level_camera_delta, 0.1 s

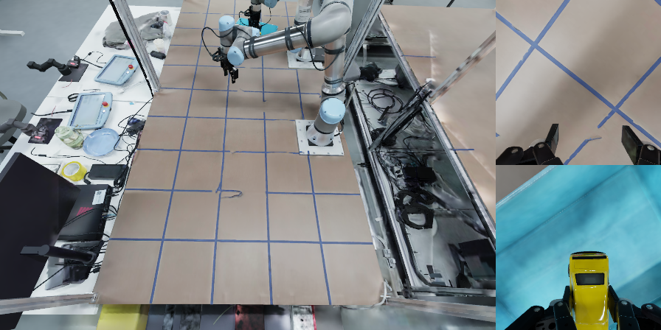R 78 947 1672, 0 100 0, -62 0 79, 44. L -80 855 1051, 0 100 0, -61 0 80, 75. Camera 1016, 3 88 48, 100 -3 0

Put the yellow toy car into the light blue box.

R501541500500500500460 L500500500
